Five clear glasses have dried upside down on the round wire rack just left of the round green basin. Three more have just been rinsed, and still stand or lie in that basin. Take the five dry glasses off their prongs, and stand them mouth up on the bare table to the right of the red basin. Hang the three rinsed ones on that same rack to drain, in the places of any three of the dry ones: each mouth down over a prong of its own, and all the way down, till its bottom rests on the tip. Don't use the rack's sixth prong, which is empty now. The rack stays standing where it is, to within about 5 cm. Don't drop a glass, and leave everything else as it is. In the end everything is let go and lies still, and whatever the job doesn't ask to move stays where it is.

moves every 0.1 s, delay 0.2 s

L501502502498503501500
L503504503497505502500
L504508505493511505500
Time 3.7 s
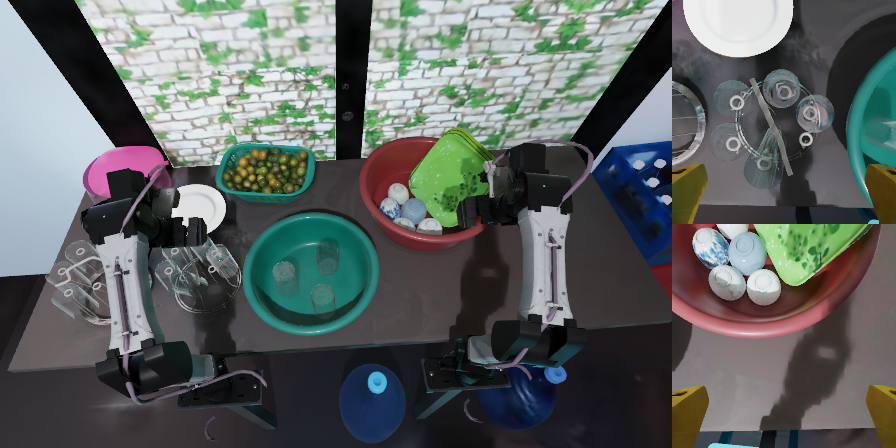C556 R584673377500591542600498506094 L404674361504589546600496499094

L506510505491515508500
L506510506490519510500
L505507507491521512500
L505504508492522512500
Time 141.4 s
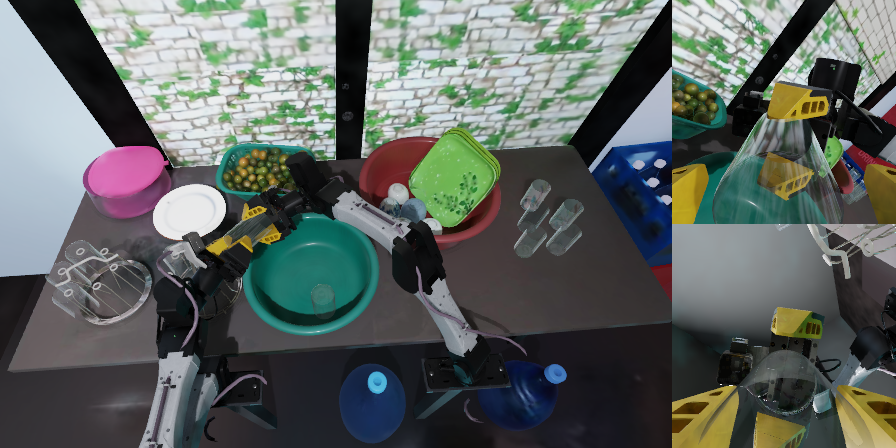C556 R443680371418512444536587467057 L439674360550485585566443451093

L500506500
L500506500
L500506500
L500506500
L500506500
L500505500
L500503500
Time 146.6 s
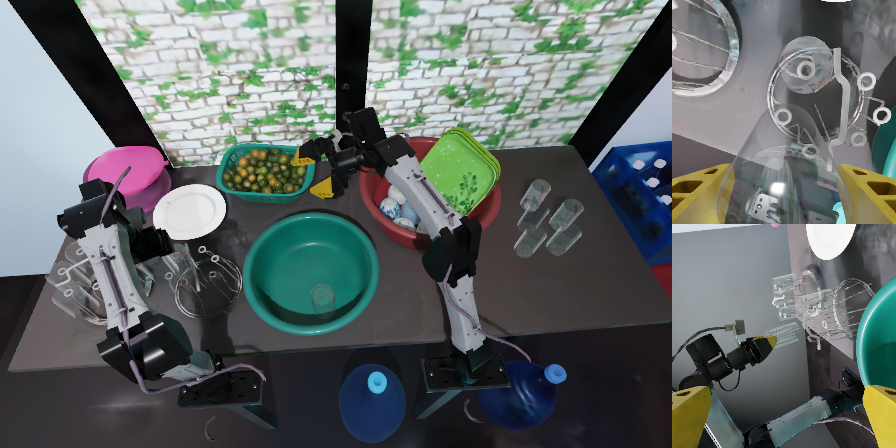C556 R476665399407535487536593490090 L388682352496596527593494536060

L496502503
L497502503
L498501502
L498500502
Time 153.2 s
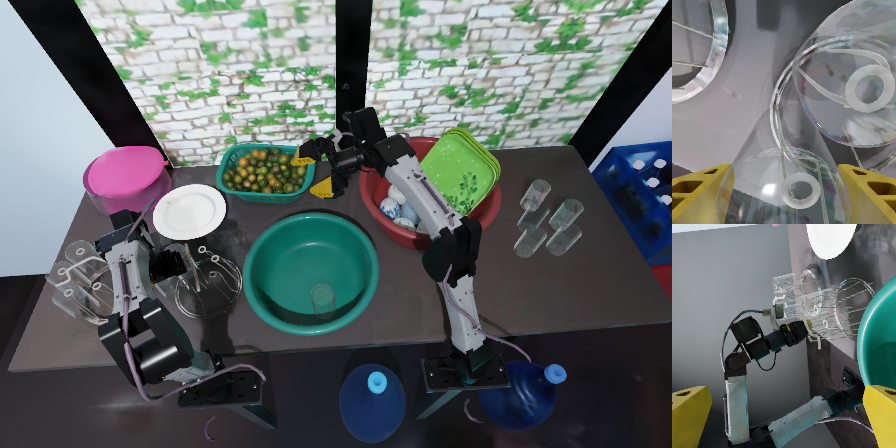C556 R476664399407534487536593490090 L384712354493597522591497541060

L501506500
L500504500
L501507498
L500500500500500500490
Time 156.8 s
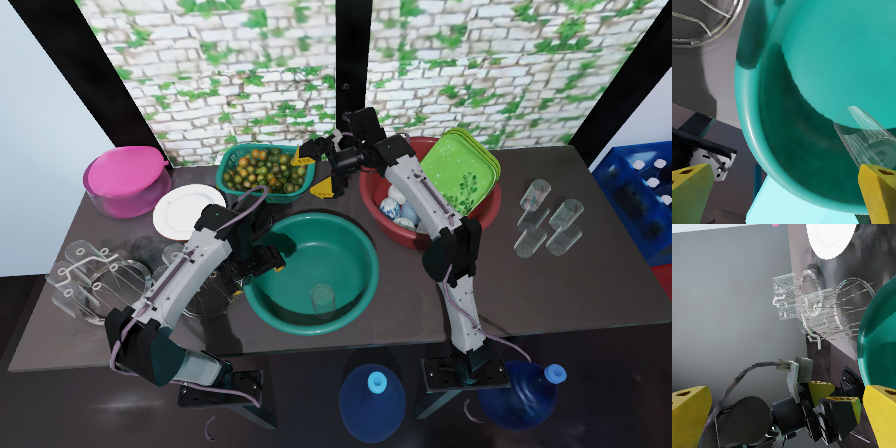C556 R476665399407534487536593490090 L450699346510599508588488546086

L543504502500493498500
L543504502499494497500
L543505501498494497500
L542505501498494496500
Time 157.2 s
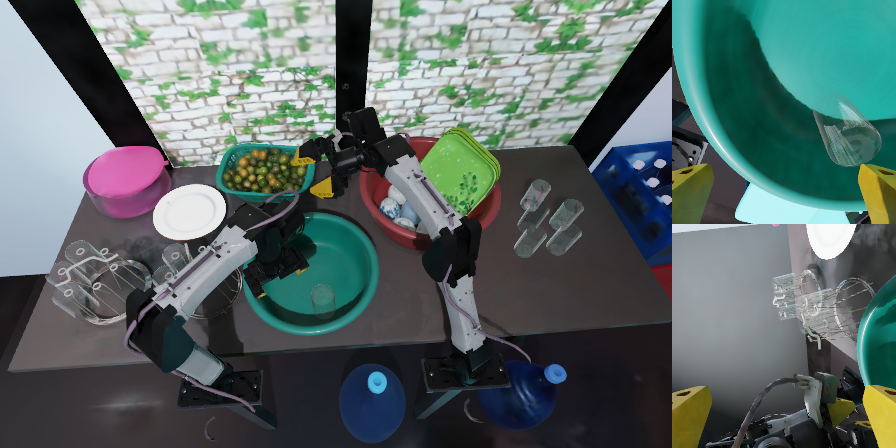C556 R476665399407534487536593490090 L463703346509599505587490549086

L540505500498495496500
L532502500499495496500
L527502501498495497500
L523502502498496497500
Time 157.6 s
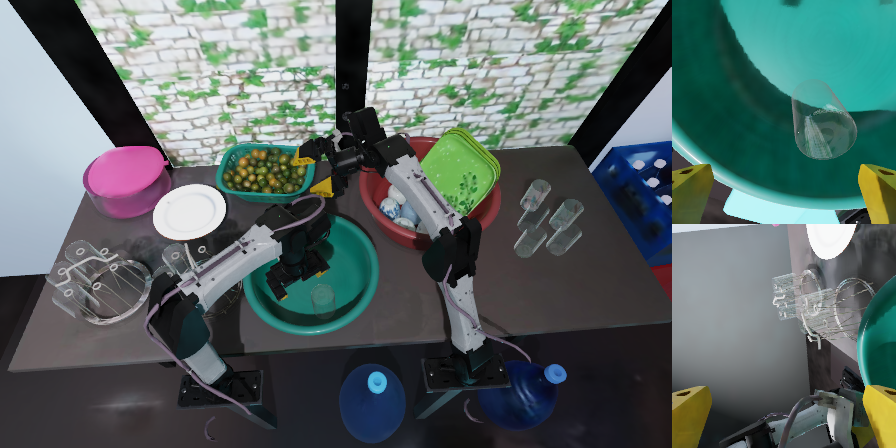C556 R476665399407534487536593490090 L475706346509600503585491552086

L522503502498496497500
L520503501499497497500
L518501502499498497500
L516500502499498497500
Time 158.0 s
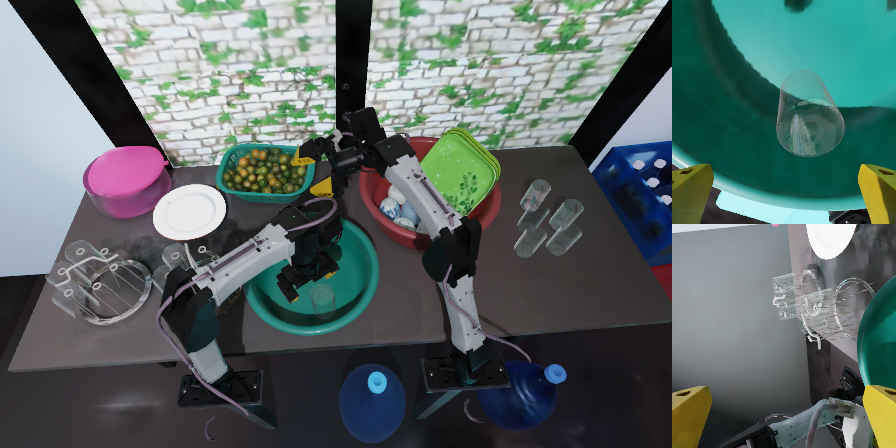C556 R476665399407534487536593490090 L480709346508600501583492555086

L516500502499498497500
L516500501499498497500
L516500501500499497500
L514498502500499497500
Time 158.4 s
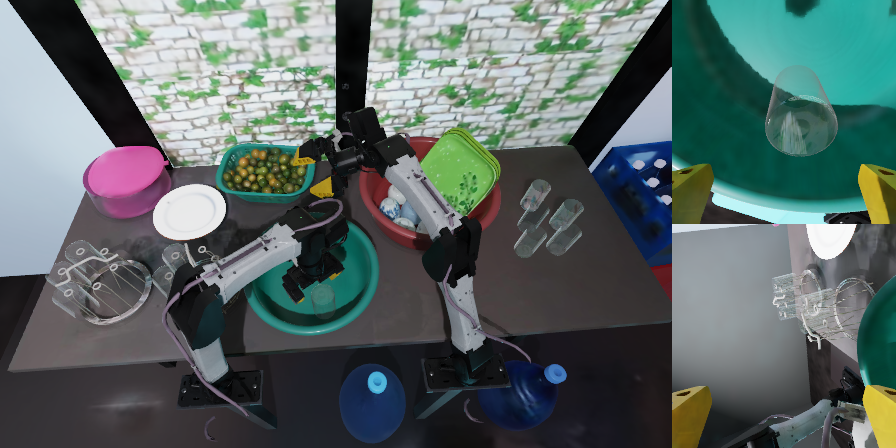C556 R476665399407534487536593490090 L483710346508600499582493556086

L511497502500499497500
L509496502500499497500
L508496502500500497500
L508496502
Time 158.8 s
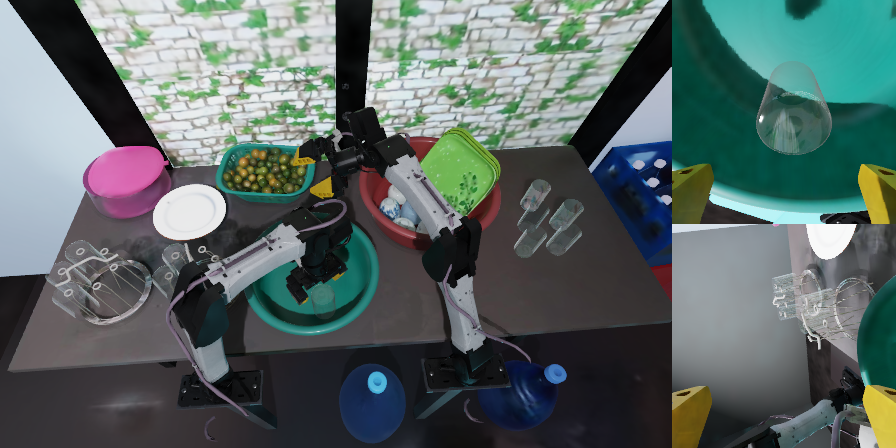C556 R476665399407534487536593490090 L484711346509600499582493557086

L508496502
L506497501
L504499500
L503500500
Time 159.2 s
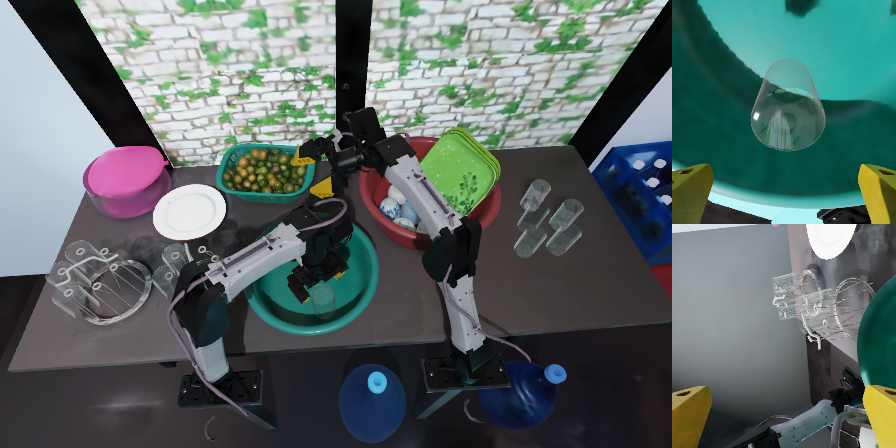C556 R476665399407534487536593490090 L486710346510599499582492557086

L502500500
hold
hold
hold
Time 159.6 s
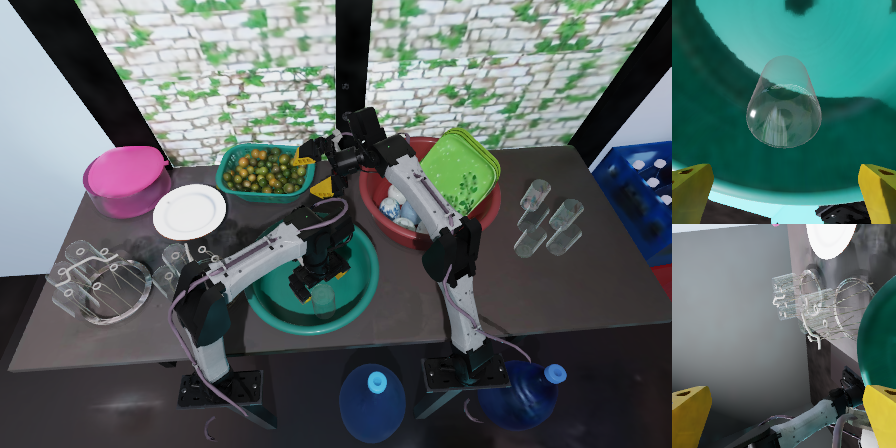C556 R476665399407534487536593490090 L486710346511599499582491557086

L498514499
L496525497500499500500
L490533491498499502500
L487524488497499504500
L490517491498499502500
L493516494
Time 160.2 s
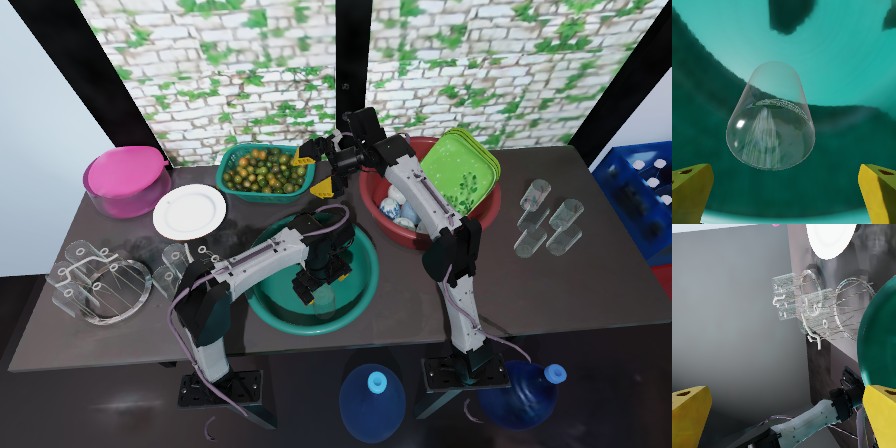C556 R476665399407534487536593490090 L488717347513599500581489557086

L493517493
L492516492498500502500
L492515492498500503500
L492515492498500503500
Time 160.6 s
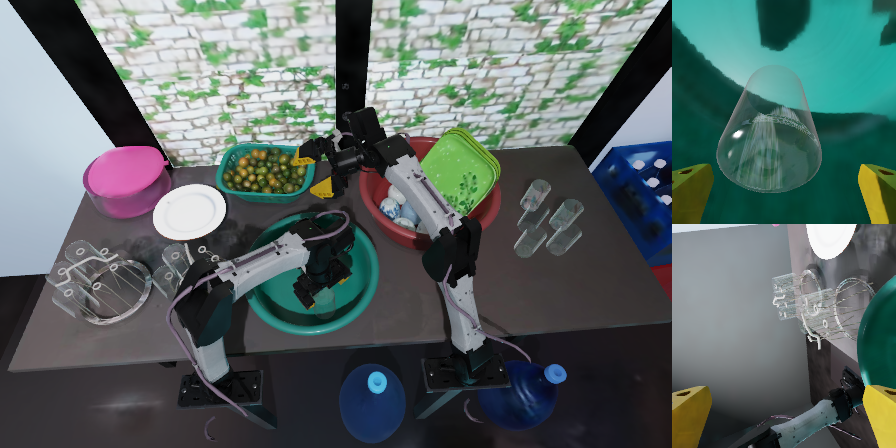C556 R476665399407534487536593490090 L488722347514599501581488558086

L492515493498500503500
L492516493497500503500
L491517493497500504500
L491516492497500504500
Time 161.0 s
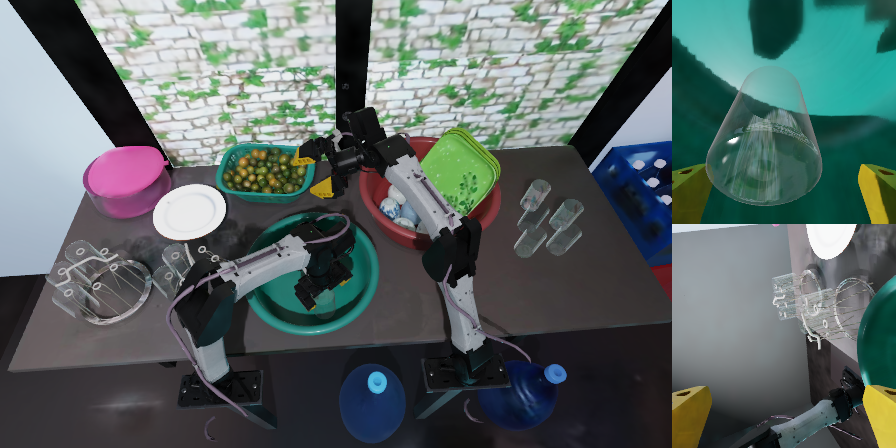C556 R476665399407534487536593490091 L489724347515599502581487558086

L490514492497500504500
L490511492497500504500
L490510493497500504500
L490510493497500504500
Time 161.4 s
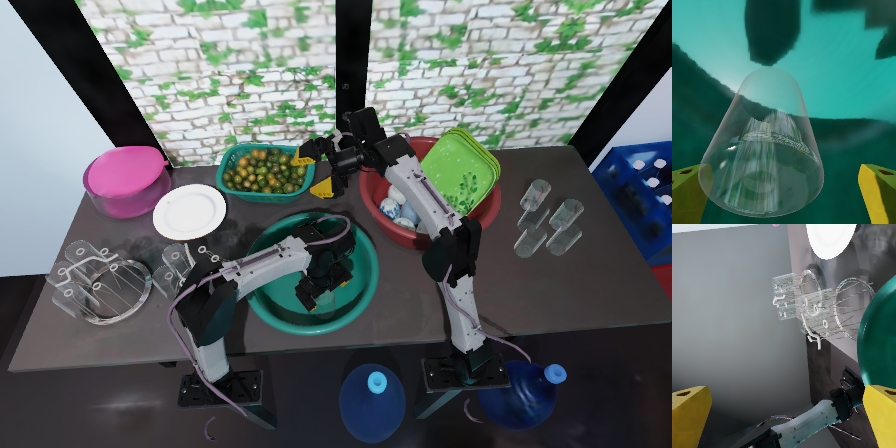C556 R476665399407534487536593490091 L489725347515599502581487558086

L491510493497500504500
L492508494498500503500
L495505496
L497502498
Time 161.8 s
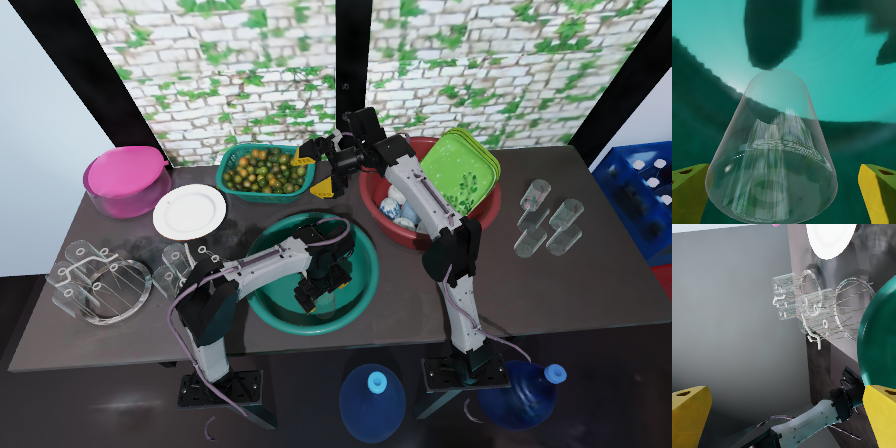C556 R476665399407534487536593490091 L488727346513599500581490558086

hold
hold
hold
L500499500500500500460
L500499500500500500460
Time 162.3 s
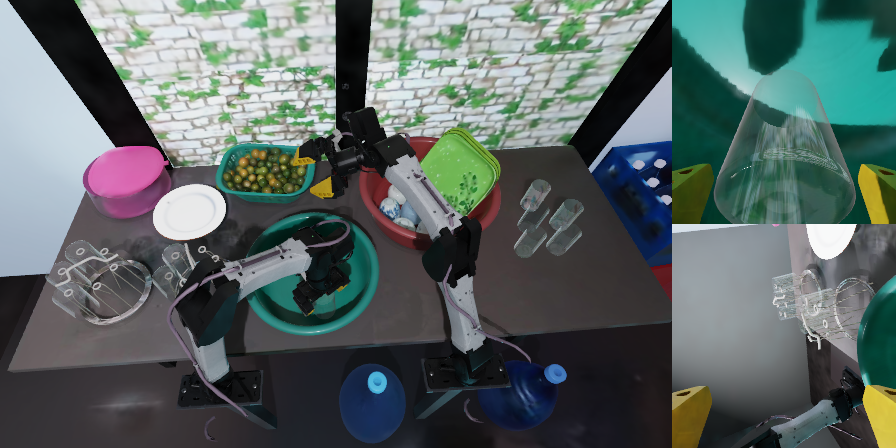C556 R476665399407534487536593490091 L487728345511599499581491558086

L500499500500500500460
L500499500500500500460
L500499500500500500460
L500499500500500499460
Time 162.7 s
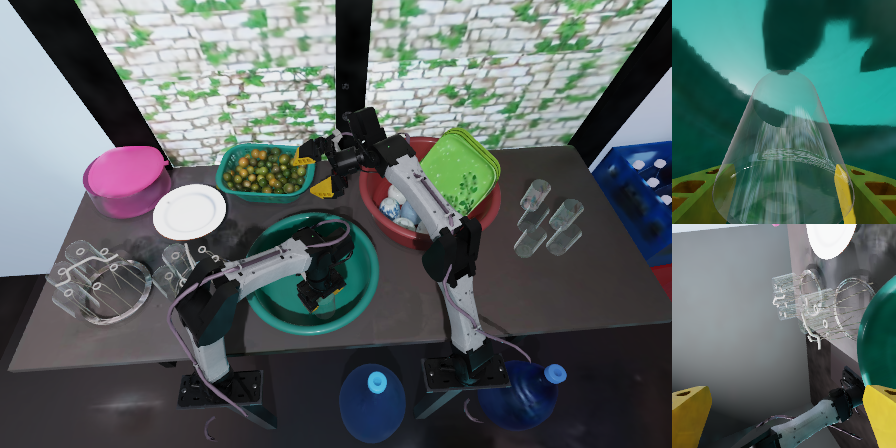C556 R476665399407534487536593490091 L487728345512599499581491558058

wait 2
L501493502501500499490
L502486503502500498490
L502476504503500498490
L501466505504501497490
L497457511507505496490
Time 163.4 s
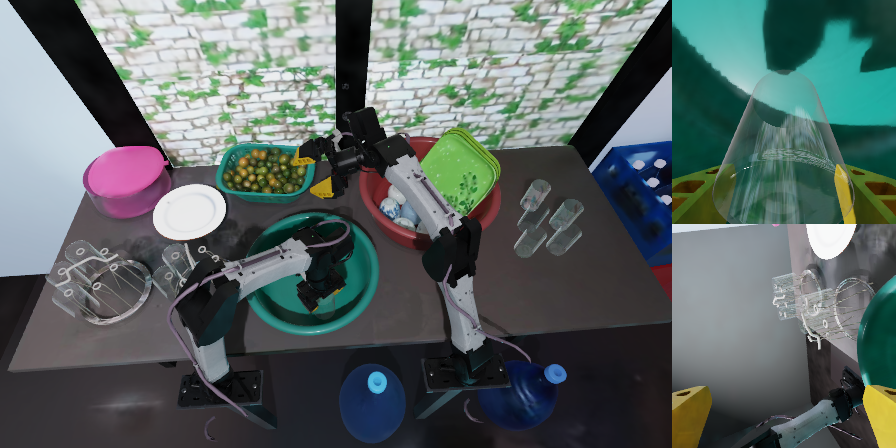C556 R476665399407534487536593490091 L486728345510599498581493558058

L493452516509510495490
L485451517511517496490
L478452520513522497490
L474454520513526498490
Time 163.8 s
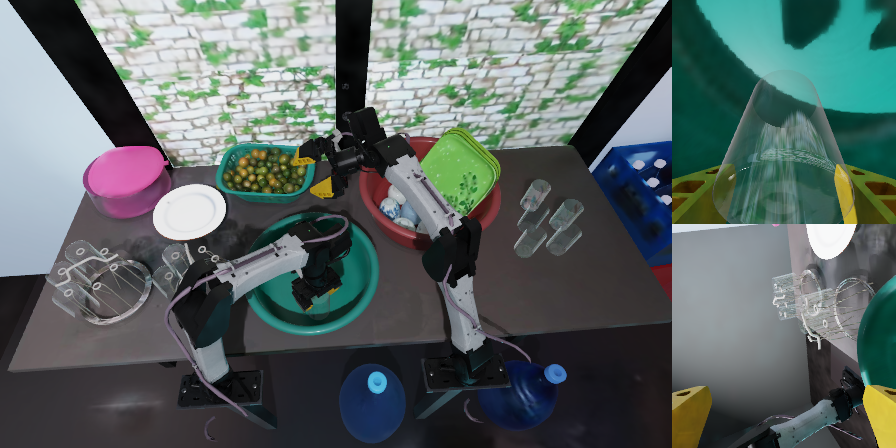C556 R476665399407534487536593490091 L483721343508600496584496554058

L473455521514529498490
L473456521514530498490
L472456521514531499490
L471456521514531500490
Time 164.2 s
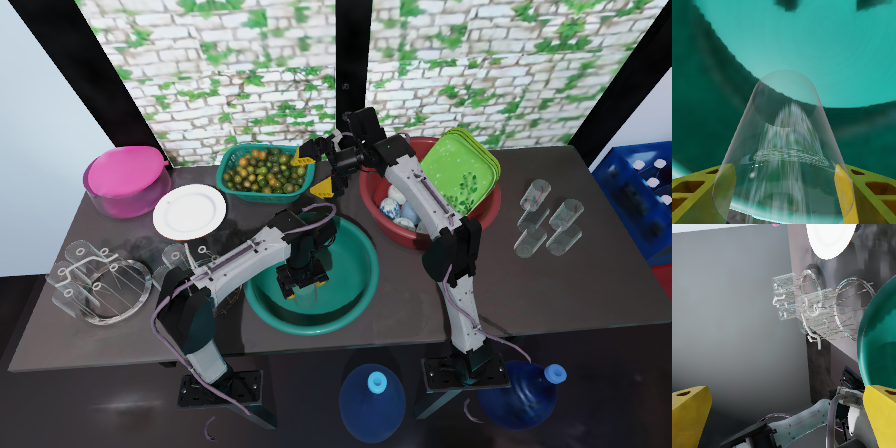C556 R476665399407534487536593490091 L474711346507600500594494534058

L470457521514531501490
L468458521514531502490
L467458520514531502490
L466458520514531503490
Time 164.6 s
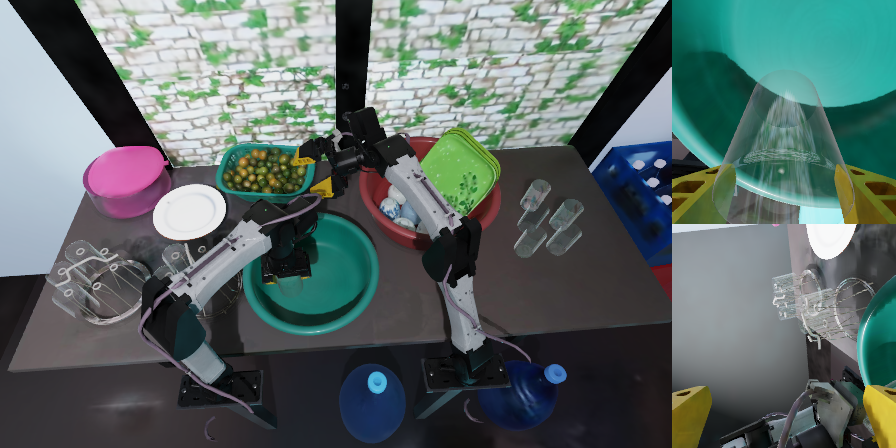C556 R476665399407534487536593490091 L464703349506600504600494506058

L465458519513532504490
L465459518513532505490
L464460517513532506490
L463461516513531507490
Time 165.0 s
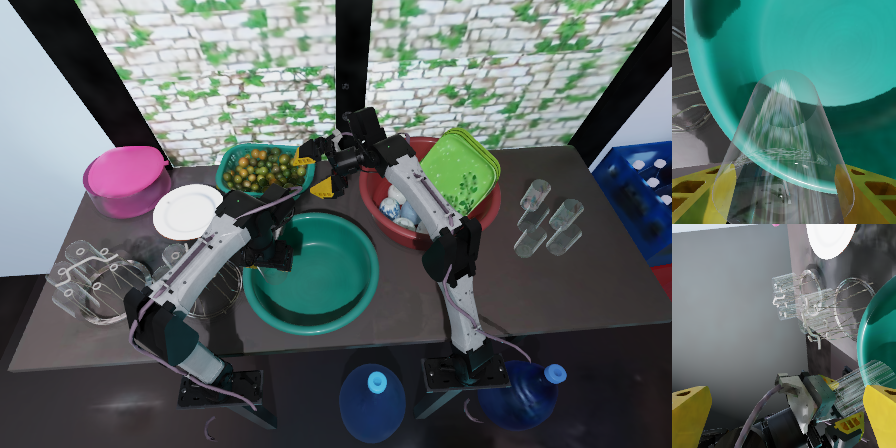C556 R476665399407534487536593490091 L453695354505600509598497479058

L462461514512531508490
L461463513511531509490
L461464512511531510490
L461465511510531511490
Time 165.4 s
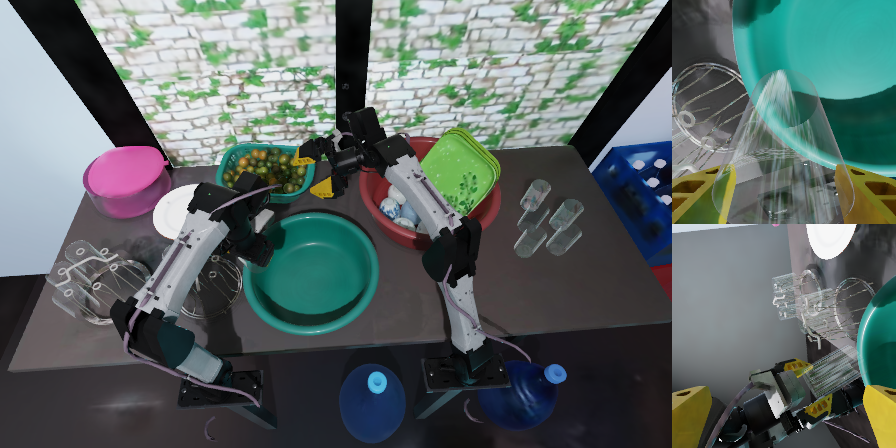C556 R476665399407534487536593490091 L442687357502599513588504453058

L460466510509532511490
L460471510506532512490
L461476511504531512490
L474481508504524509490
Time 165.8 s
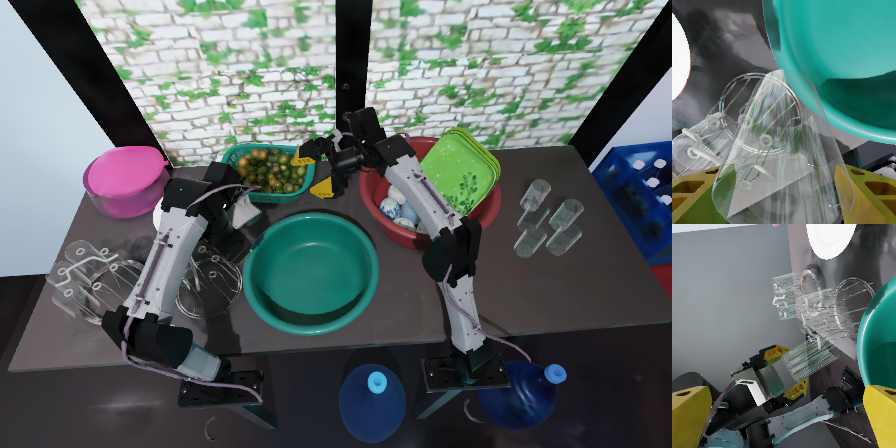C556 R476665399407534487536593490091 L430682360498599516572512432058

L477488508502523508490
L479493509500522507490
L480494509499519506490
L486498510499516504490
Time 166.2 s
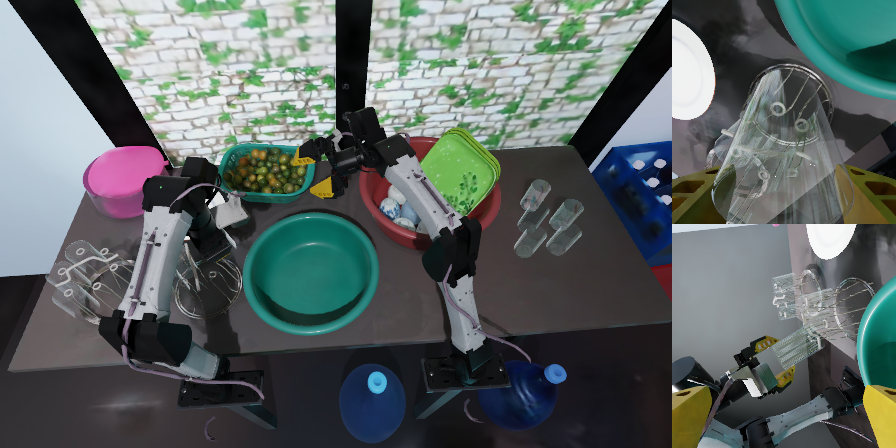C556 R476665399407534487536593490091 L421680362494599515554516417058

L491500510500512502490
L493500509500509500490
L495501508500507499490
L496503508500505499490
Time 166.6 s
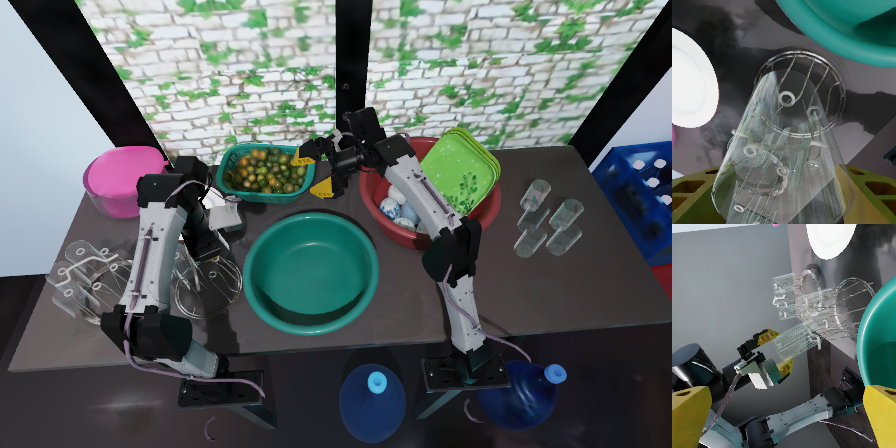C556 R476665399407534487536593490091 L416682363492599511541514410058

L497504507500505499490
L496505507499504499490
L497505505499504498490
L498503505500503498490
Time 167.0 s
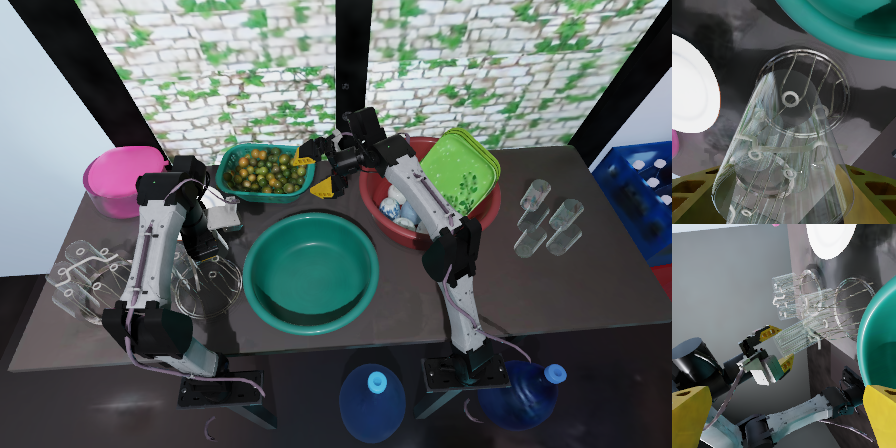C556 R476665399407534487536593490091 L415683364492599510537512408058

L499500504
L499499504
L499499504
L499499504
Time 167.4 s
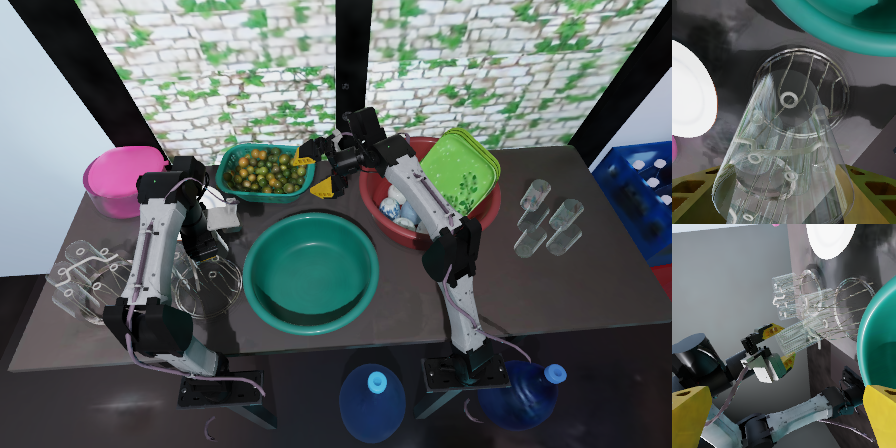C556 R476665399407534487536593490091 L415684364493599508535510407058

L499499503
L500500502
hold
hold
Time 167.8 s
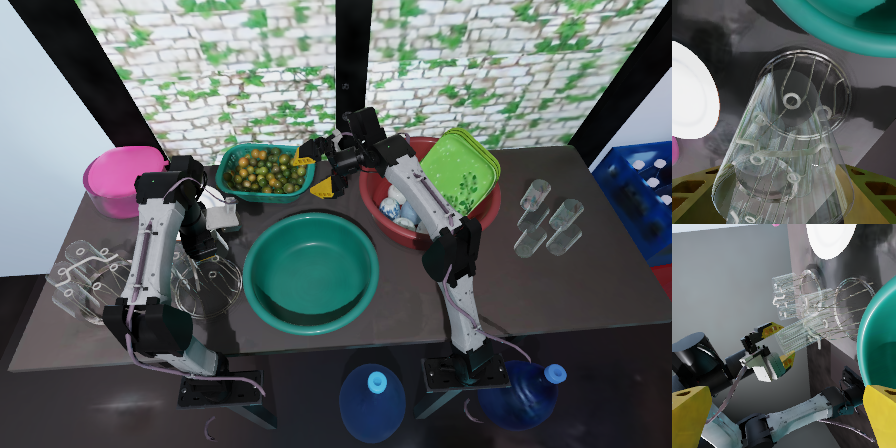C556 R476665399407534487536593490091 L414684365494599509534511407058

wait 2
L498503500499499501490
L498505501
L497508500497500501490
L496510500497500501490
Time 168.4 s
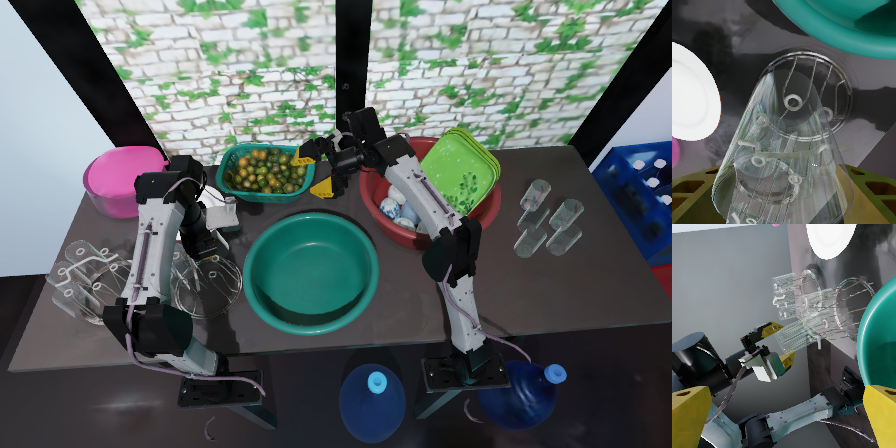C556 R476665399407534487536593490091 L415684366494599510534511407058

L496510499497500501490
L496508499
L497505499
L498503499
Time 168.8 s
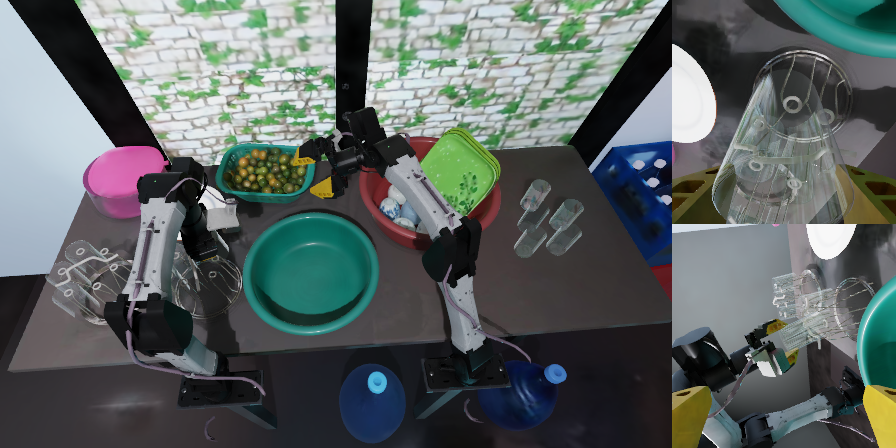C556 R476665399407534487536593490091 L414687366494600507534509406058

hold
hold
hold
hold
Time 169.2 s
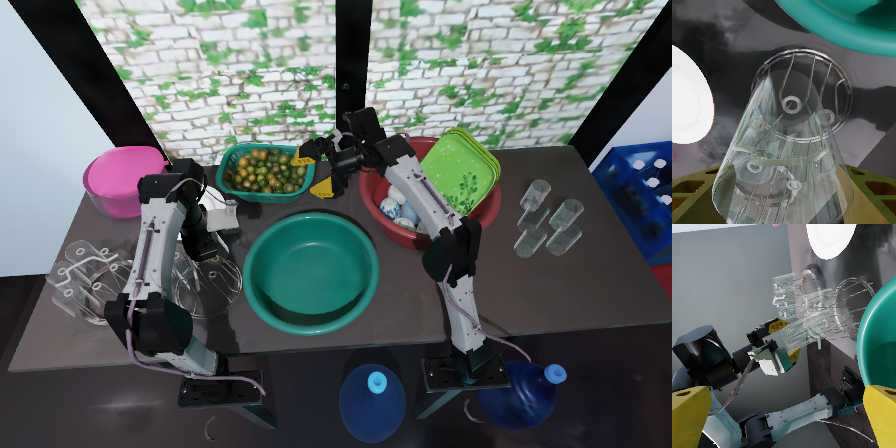C556 R476665399407534487536593490091 L413688366494600507534508406058

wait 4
L500502500499500501490
L502504501
L503507502498501500490
L504508502
L505509502
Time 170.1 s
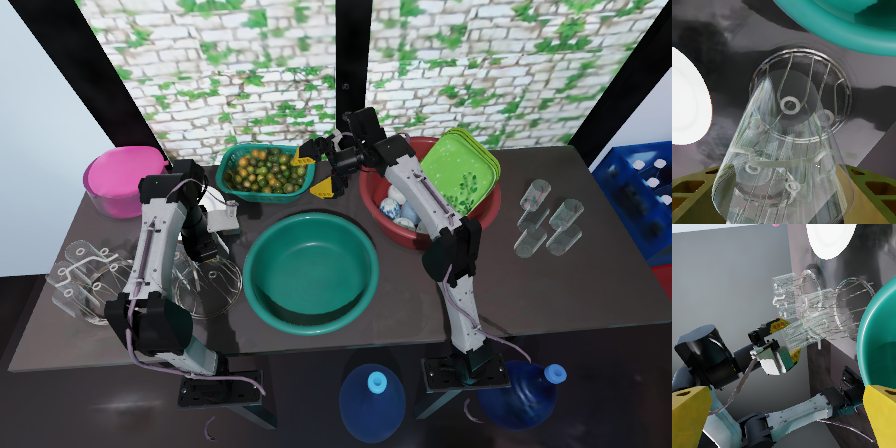C556 R476665399407534487536593490091 L413689366494600506534508406058

L503509502497500500490
L502509502
L501510502497500499490
L501510502
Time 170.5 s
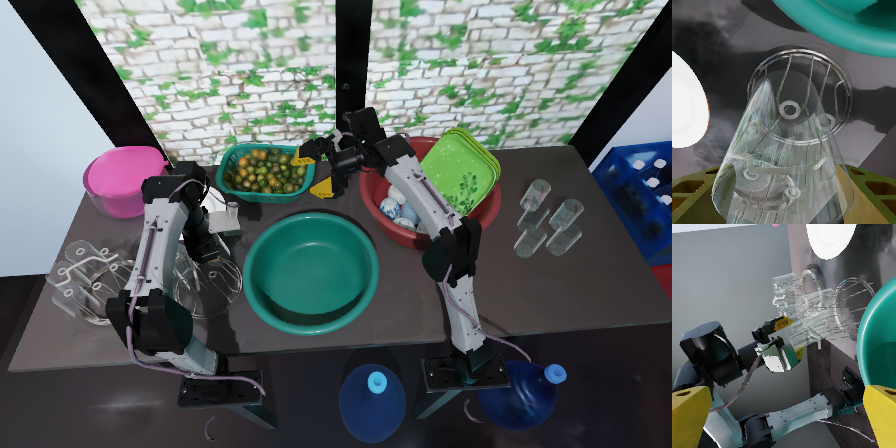C556 R476665399407534487536593490091 L413691366494600504534506406058

L501509501498500499490
L502509501498500498490
L502510501497499498490
L502511502497499498490
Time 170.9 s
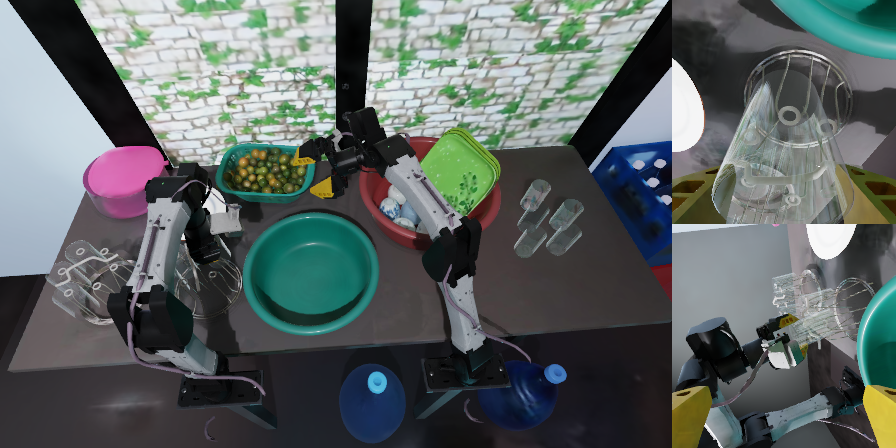C556 R476665399407534487536593490091 L413694367494600503534505406058

L502511502497499498490
L502510501498500497490
L503509501498500497490
L503510501498500497490
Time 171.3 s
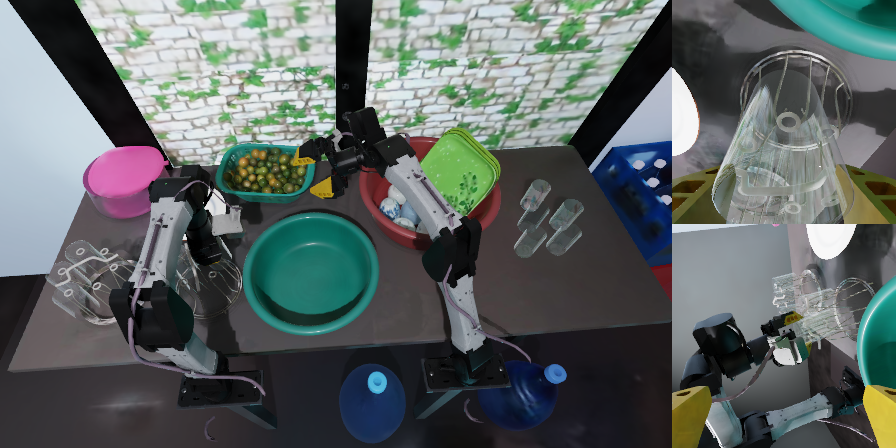C556 R476665399407534487536593490091 L413697367494600500534502406058

L504510501498500497490
L504511501498500497490
L503510501498500497490
L503510501498500497490
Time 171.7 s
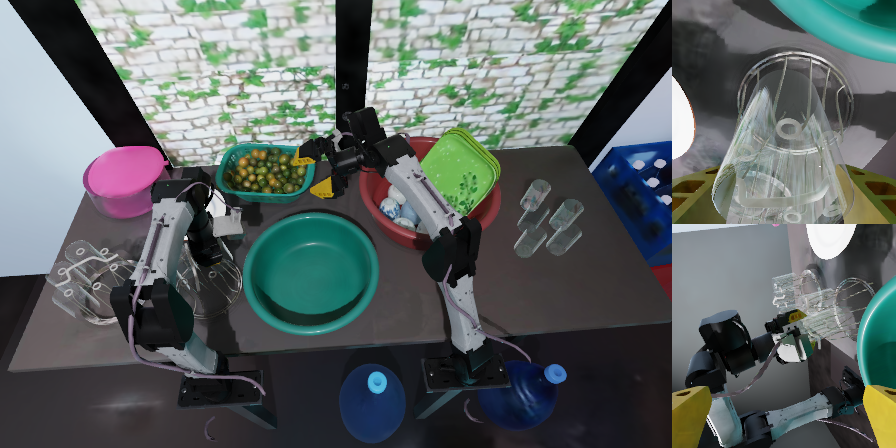C556 R476665399407534487536593490091 L413699368495600500535501406058

L503510501498500497490
L504510501497500497490
L504511501497499497490
L504510501498499497490
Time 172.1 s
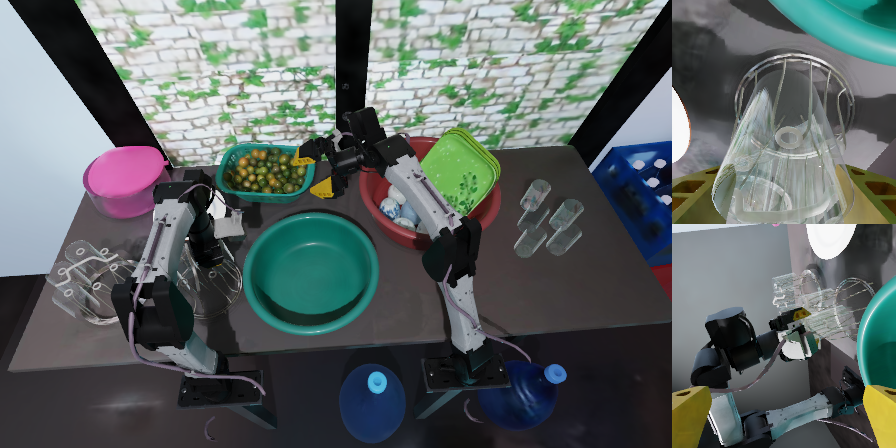C556 R476665399407534487536593490091 L413702368496600498535500406058

L504510501498499497490
L504510501498500497490
L503511501498500497490
L503511500498499497490
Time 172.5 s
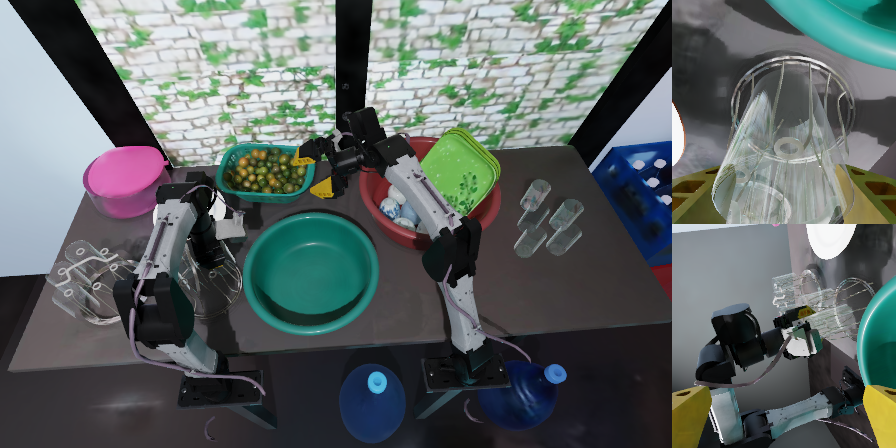C556 R476665399407534487536593490091 L413705368496600497535499406058

L503510500498499497490
L504509500498499497490
L504510500498499497490
L504511500498499497490
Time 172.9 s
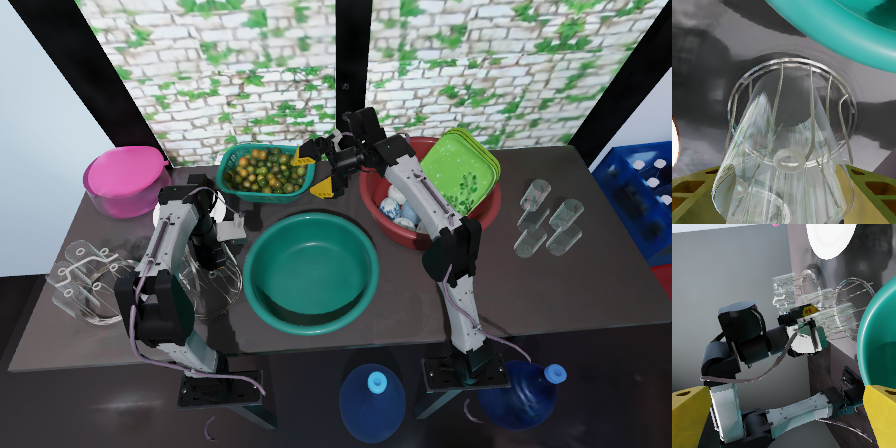C556 R476665399407534487536593490091 L413707369497600496535498406058

L504511500498499497490
L504510500498499497490
L504510500498499497490
L504510500498499497490
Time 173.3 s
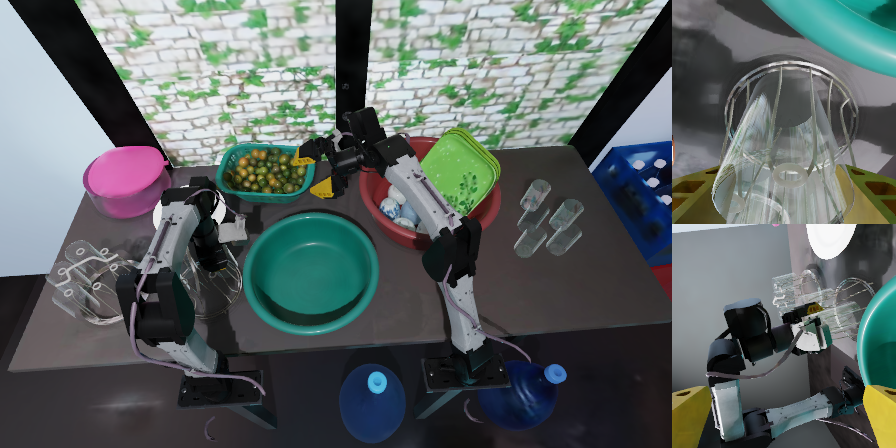C556 R476665399407534487536593490091 L413710369497600495535497406058

L504511500498499497490
L504511500498499497490
L503510500498499497490
L503510500499499497490
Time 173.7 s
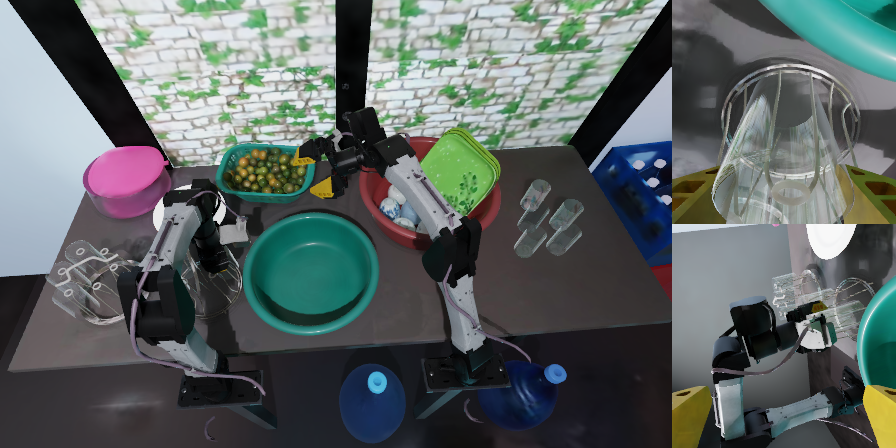C556 R476665399407534487536593490091 L414713369498600495535496406058

L503511500
L504512499
L500500500500500500490
hold
